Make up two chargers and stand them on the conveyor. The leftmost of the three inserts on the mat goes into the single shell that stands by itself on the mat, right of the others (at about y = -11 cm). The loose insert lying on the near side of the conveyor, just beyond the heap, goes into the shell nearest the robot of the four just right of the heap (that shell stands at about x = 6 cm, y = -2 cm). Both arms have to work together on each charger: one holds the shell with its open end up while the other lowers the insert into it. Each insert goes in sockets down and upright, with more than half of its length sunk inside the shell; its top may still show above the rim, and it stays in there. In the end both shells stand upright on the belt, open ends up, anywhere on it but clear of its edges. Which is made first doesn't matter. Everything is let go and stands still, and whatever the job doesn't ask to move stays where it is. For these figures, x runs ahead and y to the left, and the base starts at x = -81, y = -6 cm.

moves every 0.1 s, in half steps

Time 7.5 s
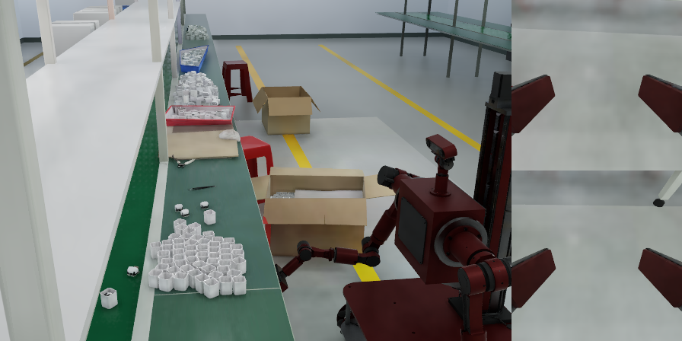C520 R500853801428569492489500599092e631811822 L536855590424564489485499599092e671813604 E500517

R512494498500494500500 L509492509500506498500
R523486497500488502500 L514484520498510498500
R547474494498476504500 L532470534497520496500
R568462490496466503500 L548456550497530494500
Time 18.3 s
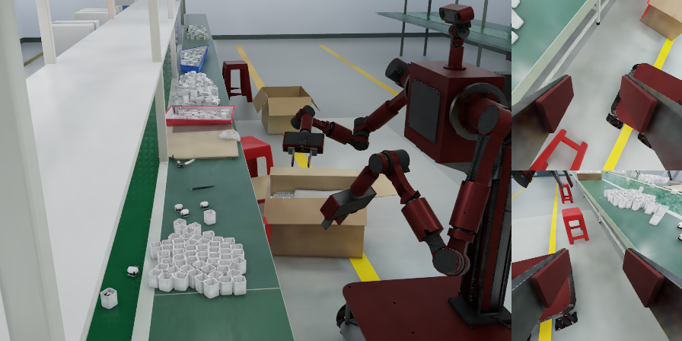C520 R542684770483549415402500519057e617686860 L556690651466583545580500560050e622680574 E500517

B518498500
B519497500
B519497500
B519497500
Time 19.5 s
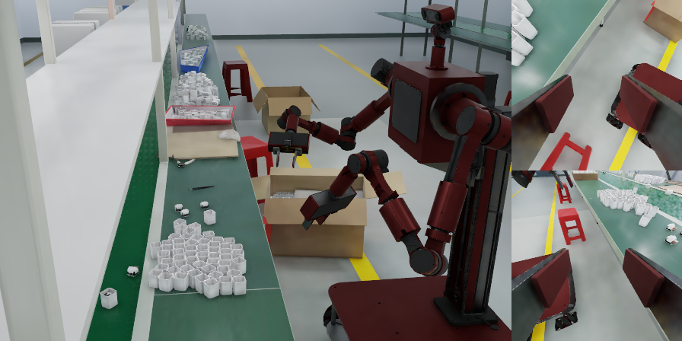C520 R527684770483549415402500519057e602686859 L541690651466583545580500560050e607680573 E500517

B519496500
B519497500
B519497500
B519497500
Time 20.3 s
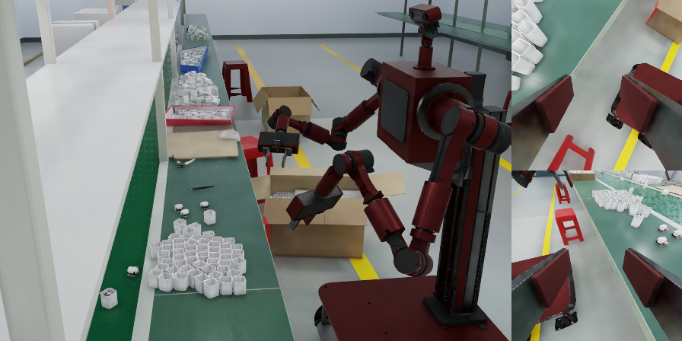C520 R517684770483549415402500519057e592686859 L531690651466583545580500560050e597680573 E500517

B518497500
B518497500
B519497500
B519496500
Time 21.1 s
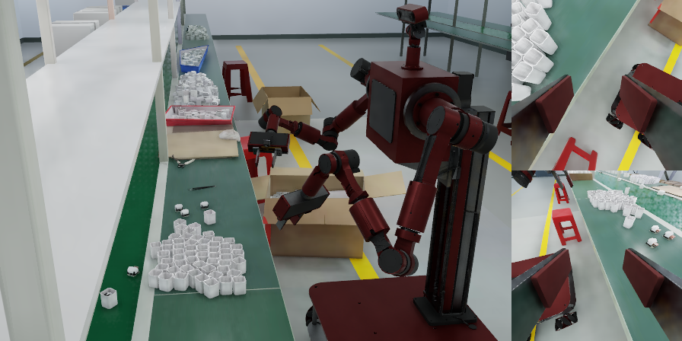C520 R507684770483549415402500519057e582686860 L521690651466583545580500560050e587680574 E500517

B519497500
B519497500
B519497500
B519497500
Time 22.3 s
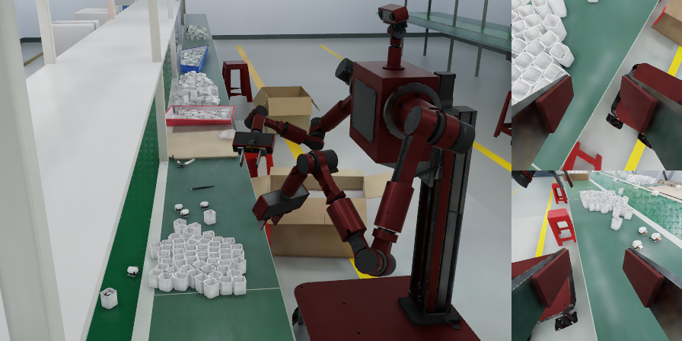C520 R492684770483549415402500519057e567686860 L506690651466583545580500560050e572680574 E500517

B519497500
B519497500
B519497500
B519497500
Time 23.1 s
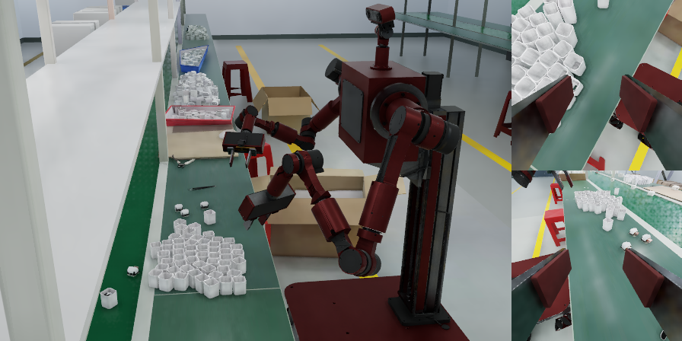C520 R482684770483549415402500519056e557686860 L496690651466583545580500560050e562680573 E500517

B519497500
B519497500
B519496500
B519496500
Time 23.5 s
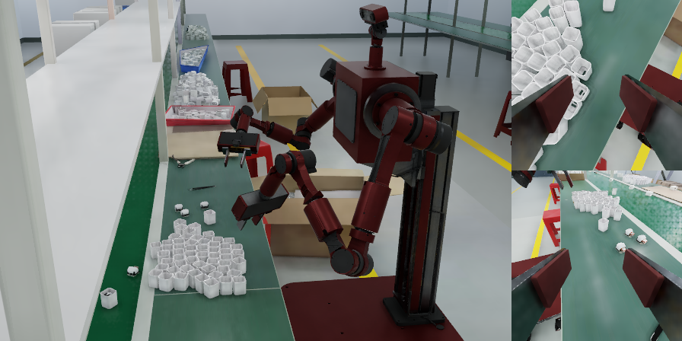C520 R477684770483549415402500519056e552686860 L491690651466583545580500560050e557680573 E500517

B519496500
B519497500
B519497500
B519497500
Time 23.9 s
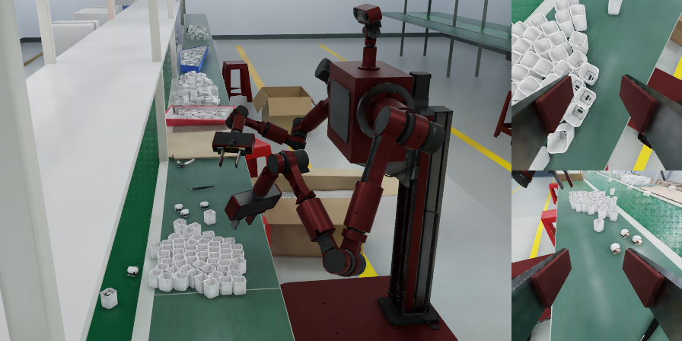C520 R472684770483549415402500519056e547686860 L486690651466583545580500560050e552680574 E500517

B519497500
B519497500
B519497500
B518497500
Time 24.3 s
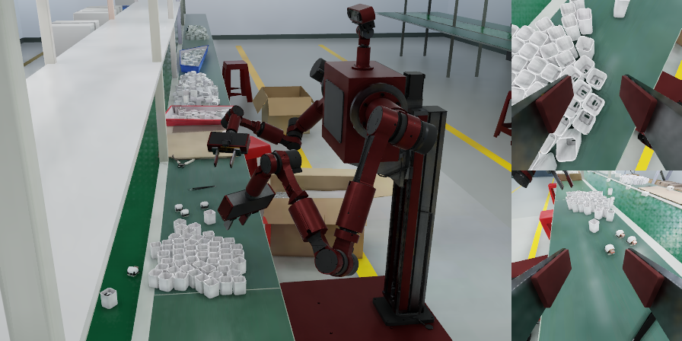C520 R467684770483549415402500519056e542686860 L482690651466583545580500560050e547680574 E500517

B518497500
B518497500
B519497500
B519497500
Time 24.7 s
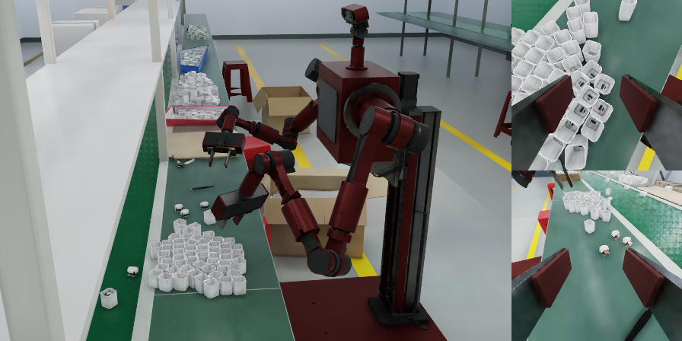C520 R462684770483549415402500519056e537686860 L476690651466583545580500560050e542680574 E500517

B519496500
B519496500
B519496500
B519497500
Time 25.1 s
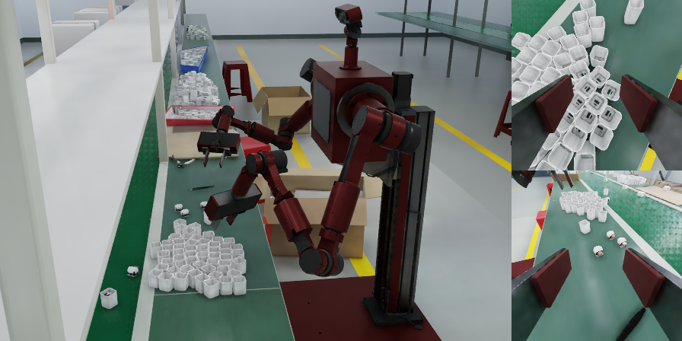C520 R457684770483549415402500519056e532686860 L471690651466583545580500560050e537680574 E500517

B519497500
B519497500
B519497500
B519497500
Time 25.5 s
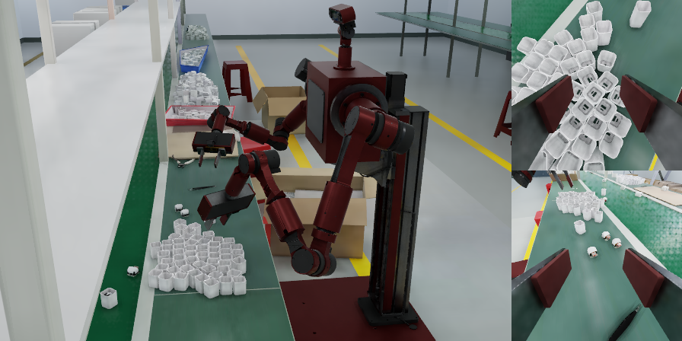C520 R452684770483549415402500519056e527686860 L466690651466583545580500560050e532680574 E500517

B519497500
B519497500
B519497500
B519497500
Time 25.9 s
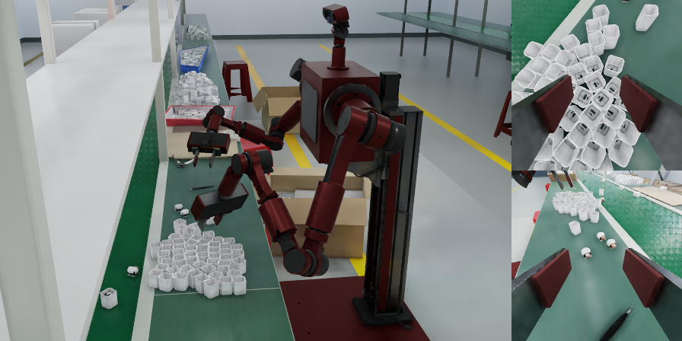C520 R447684770483549415402500519056e522686860 L462690651466583545580500560050e527680574 E500517

B519497500
B519497500
B519496500
B519496500
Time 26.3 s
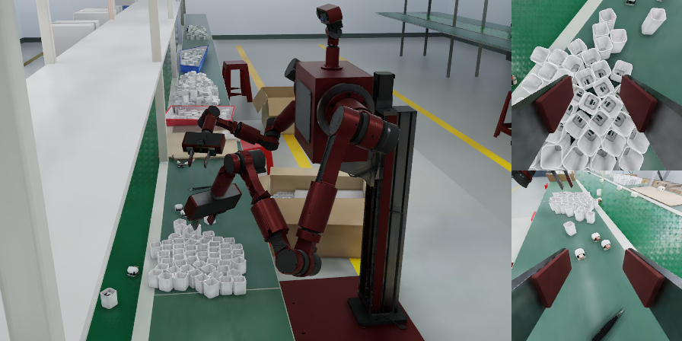C520 R442684770483549415402500519056e517686860 L456690651466583545580500560050e522680574 E500517

B519496500
B519497500
B519497500
B519497500
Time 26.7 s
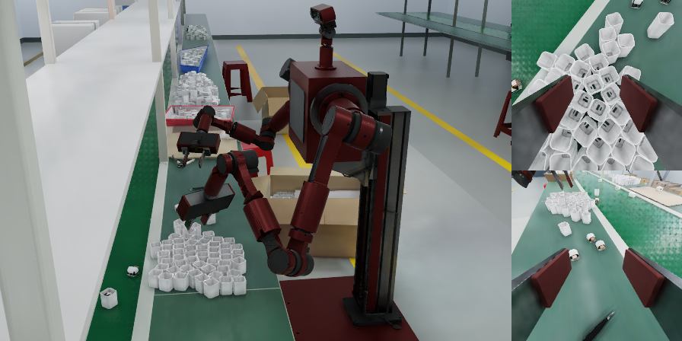C520 R437684770483549415402500519056e512686860 L451690651466583545580500560050e517680574 E500517

B519497500
B519497500
B519497500
B519497500
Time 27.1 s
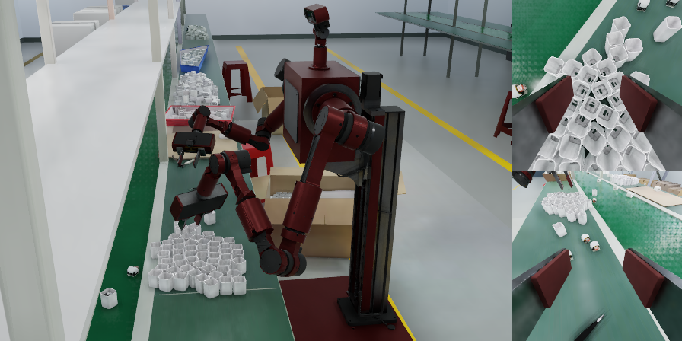C520 R432684770483549415402500519056e507686860 L446690651466583545580500560050e512680574 E500517

B514497500
B509498500
hold
hold
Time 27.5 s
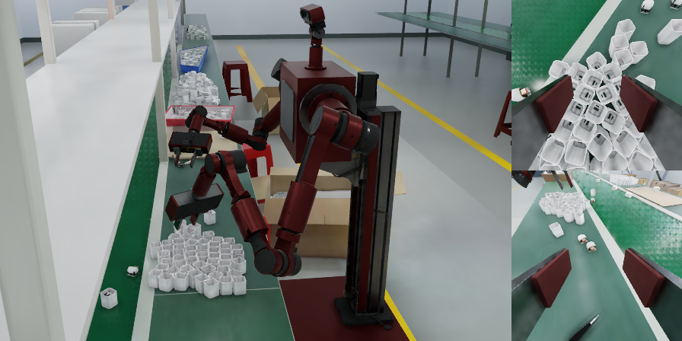C520 R429684770483549415402500519056e504686860 L443690651466583545580500560050e509680574 E500517

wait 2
L498502514498502500500
L496504530496504498500
L494506562496506498500
L491508588496508498500
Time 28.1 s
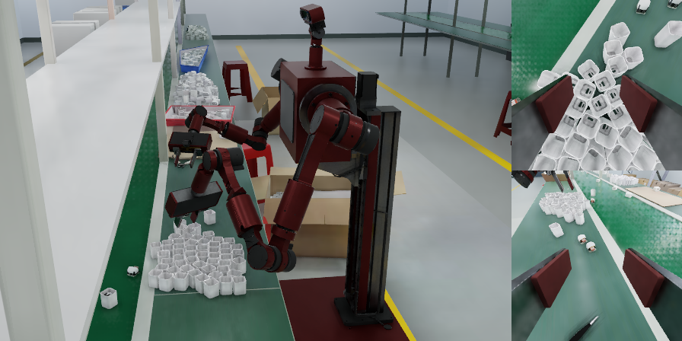C520 R429684770483549415402500519056e504686860 L443692660469584544582500558050e503680582 E500517

L491510606494512497500
L490510616492514497500
L489510620494512497500
L489510618494512497500e469498621
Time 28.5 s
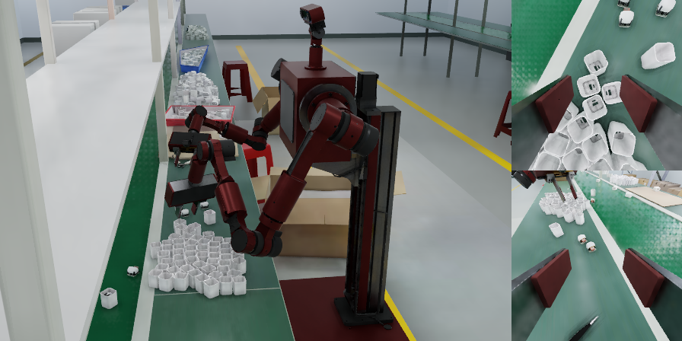C520 R429684770483549415402500519056e504686860 L440695684475587542587501550050e493678602 E500517

L489510618493512495500e476494630
L491512620491512493500
L492518614485510492500
L491524606479506489500e483458637
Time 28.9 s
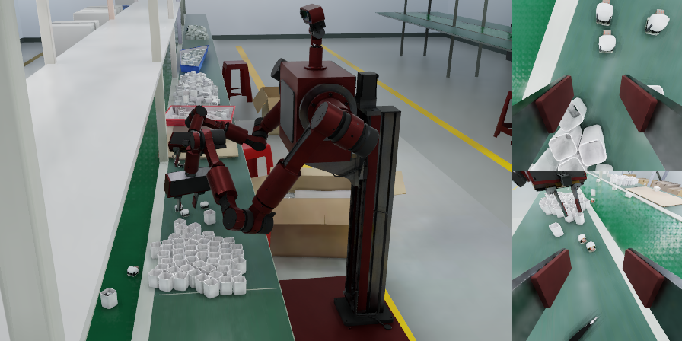C520 R429684770483549415402500519056e504686860 L438700709484593534590500543050e487673627 E500517

L492526582479504489495e498466627
L496528562481502492495
L498522534489500495500
L498510516e518502534
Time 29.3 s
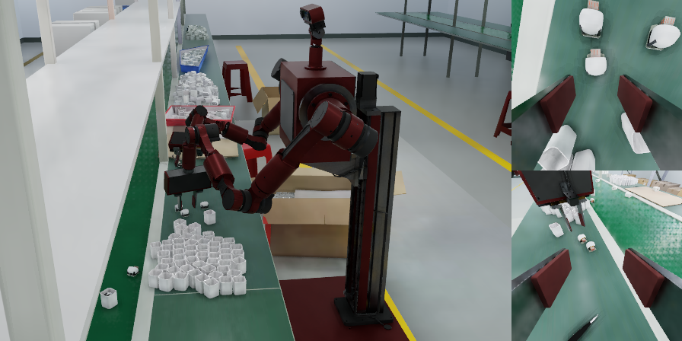C520 R429684771483549415402500519056e504686860 L436706720489597523591500542046e486667645 E500517

L499504506e519510523
L502500504
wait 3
L500506500
L500514500500498500500
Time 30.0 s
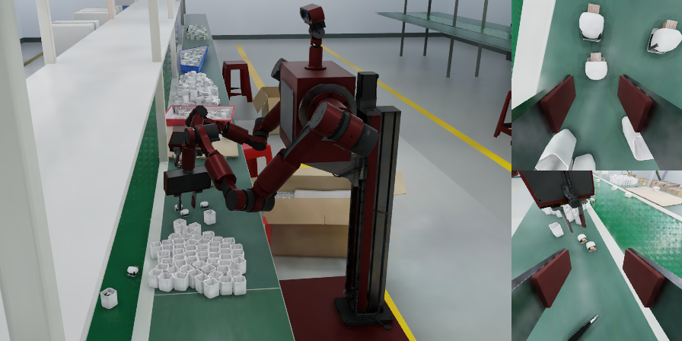C520 R429684771483549415402500519056e504686860 L436707721490597523591500542046e488669648 E500517

L500524502500496500500
L497532506e530518522
L497530506e531518526
L501526508
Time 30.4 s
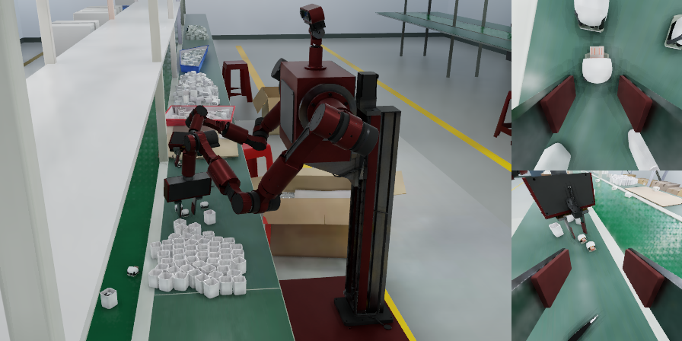C520 R429684771483549415402500519056e504686860 L436714721489597523590500543046e492672650 E500517

L499516506
L500508502
L500502502500498500460e513504512
L500500500500498500460e513504512
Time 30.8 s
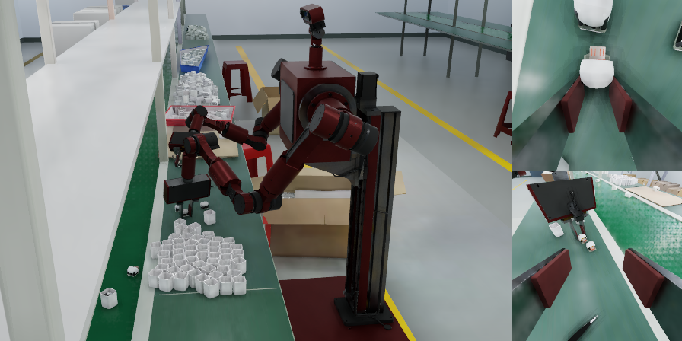C520 R429684771483549415402500519056e504686860 L435715722489597523590500544027e494672652 E500517

L502498502500500500474
L500500500500500500474
L500500500500500500474
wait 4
R500498500500502500500 L500488498
R500498500500506500500 L503480494
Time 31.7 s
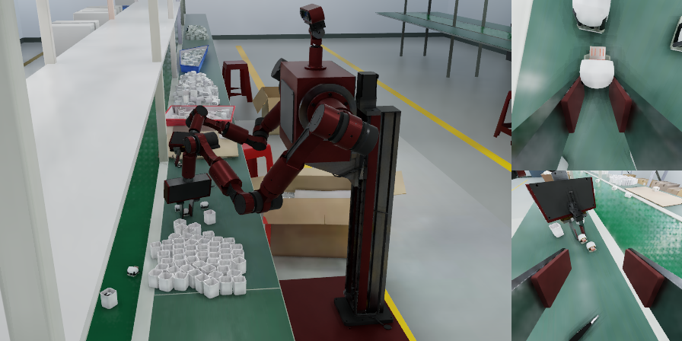C520 R429684770483549415402500520056e505686860 L436714722489597523590500544027e494673652 E500517

R500500500500510500500 L503460490508492499490
R500500500500514500500 L501444488514484498490
R498498500500516500500 L502440484525470493490e528520505
R498498502500518502500 L500436482536458488490e541530509
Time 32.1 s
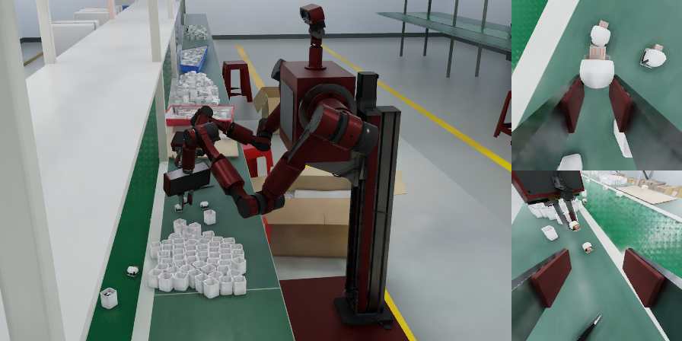C520 R429684770473549417405500531056e509687861 L436702719487593536580489558027e497675653 E500517

R500500502500518502500 L500448480539454480490
R500500500500518500500 L501456478539452475490
R500500500500520500500 L499464476540452471490
R500500500500520502500 L499472476538454466490
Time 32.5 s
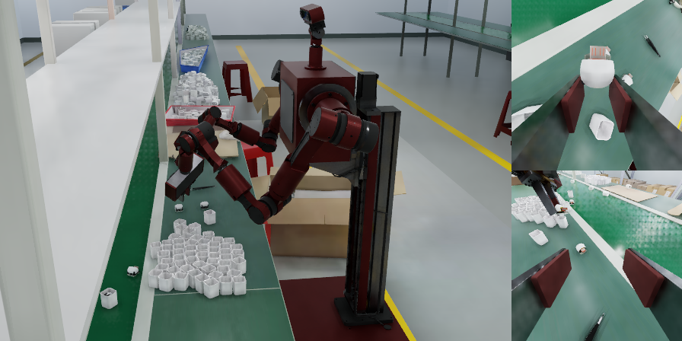C520 R429684771461549422410500544056e516689861 L435693713487581557549455575026e505679656 E500517

R505502495500518502500 L499474476535456462490
R510502487498518500500 L499474476535456460490
R526508467498518500500 L499474474534458456490
R541512449500518502500 L499476474530460451490
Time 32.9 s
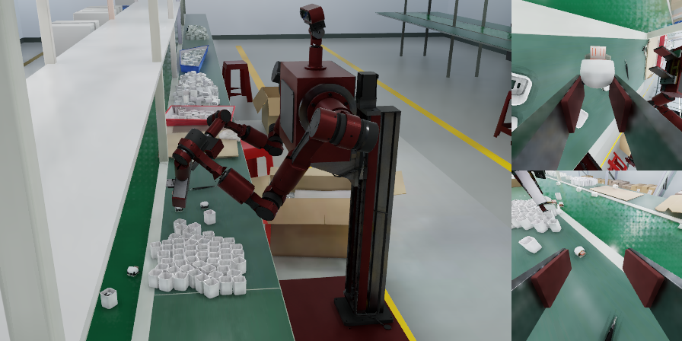C520 R432685766450548428418500557056e523693856 L435688707490568572503427569026e509678662 E500517

R554516434500518502500 L497476473528462451490
R562520425500518500500 L497476473530462451490
R564520421498518500500 L497478473528462449490
R564518421498518502500 L497480473526466449490
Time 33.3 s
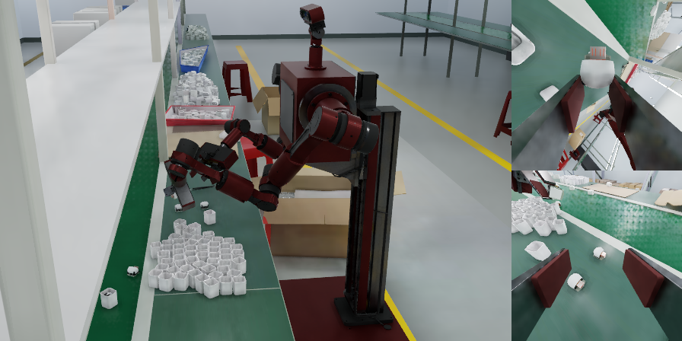C520 R445690750440548436427500568056e538700840 L435684701491555583455423546026e508673667 E500517

R564518421500518502500 L497480471527468447490
R562518421498518500500 L497482471525468445490
R560518421498520500500 L495482471525470445490
R562520419498520500500 L495482471525472443490e486486496
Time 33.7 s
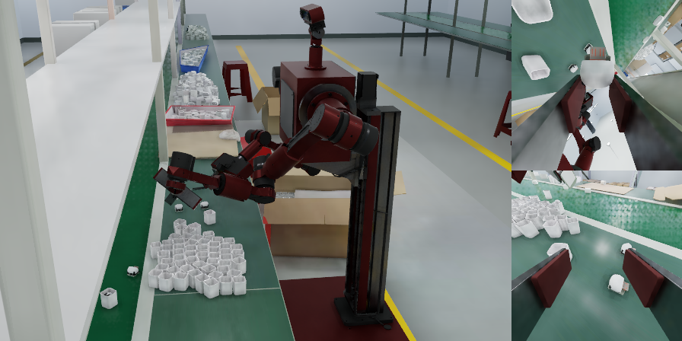C520 R458695733431547445437499578056e560701817 L434680695491541591418446516026e505668669 E500517

R554522422498518500500 L495480471523474442490e485488494
R545524425498516500500 L497478471523474444490
R527524441498512500500 L497478471521478446490
R512522455500508500500 L497476473520482450490
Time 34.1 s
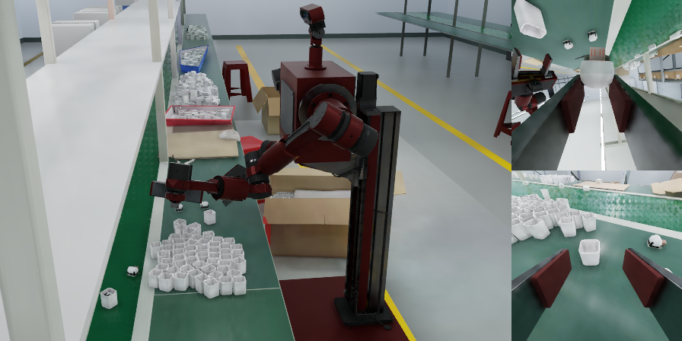C520 R466701718426547452446500584056e579694800 L434676689489529595401486493026e502664669 E500517

R501516476500504500495 L496480481514488467490
R495510491498502500495 L497488488508492481490
R494504497 L499494494503496490490
hold
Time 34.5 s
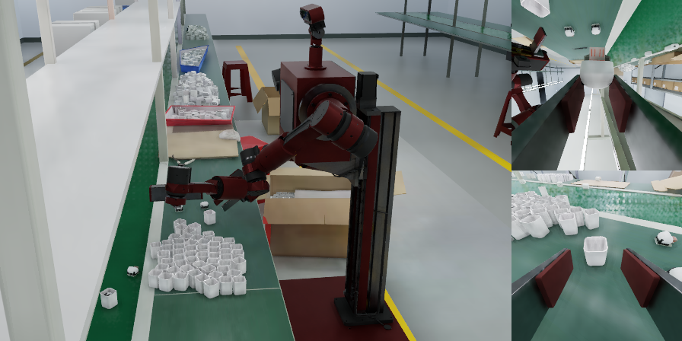C520 R466703716426547453446501584052e580693797 L434674687488525596401499487026e500662669 E500517

R498496502
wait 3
R495506495
R489514491500498500500
R480522485500496500500
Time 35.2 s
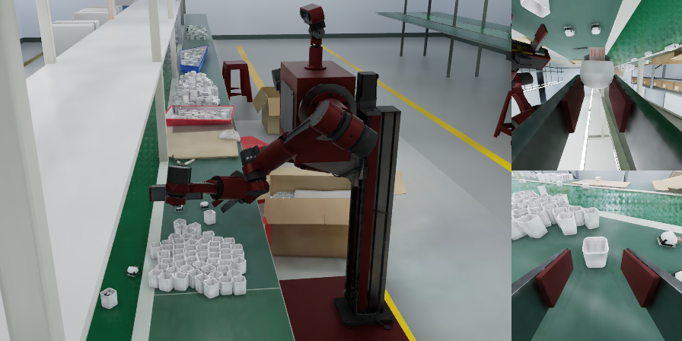C520 R464705714426547452446501584052e578694797 L434674687488525596401499487026e500662669 E500517

R472530481
R472530481
R474526483
R481516488
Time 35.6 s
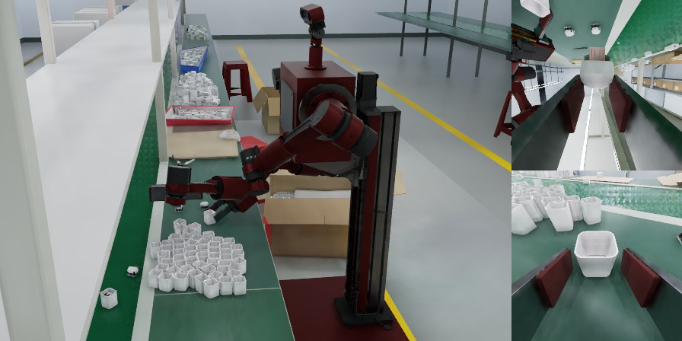C520 R459712711426547452445500584052e572696795 L434674687488525596401499487026e500662669 E500517

R489506493
R494500497500498500460
R498498500500498500460
R500500502500500500467
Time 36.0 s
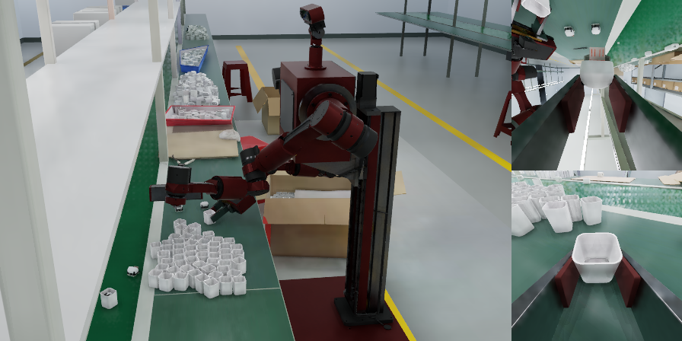C520 R458712710427547451445501583034e571697795 L434674687488525596401499487026e500662669 E500517

R500500500500500500467
R500498500502500500467
hold
hold
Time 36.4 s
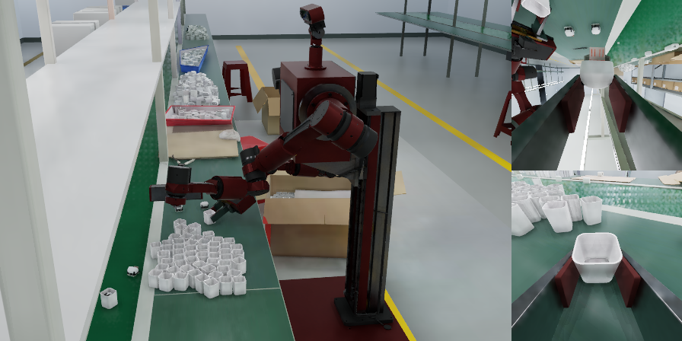C520 R458712710427547451445501583034e571697795 L434674687488525596401499487026e500662669 E500517

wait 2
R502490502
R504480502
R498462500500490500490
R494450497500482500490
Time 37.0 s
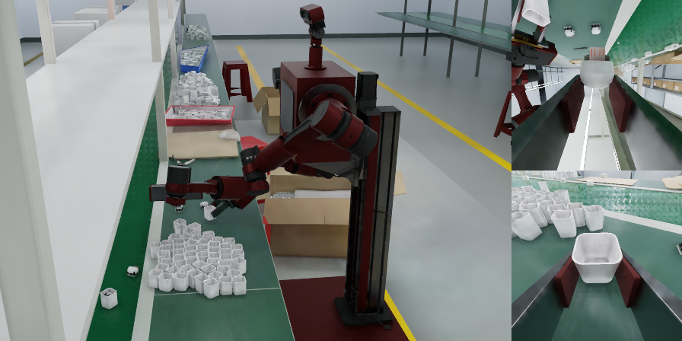C520 R458706710429548448441501581034e564699797 L434674687488525596401499487026e500662669 E500517

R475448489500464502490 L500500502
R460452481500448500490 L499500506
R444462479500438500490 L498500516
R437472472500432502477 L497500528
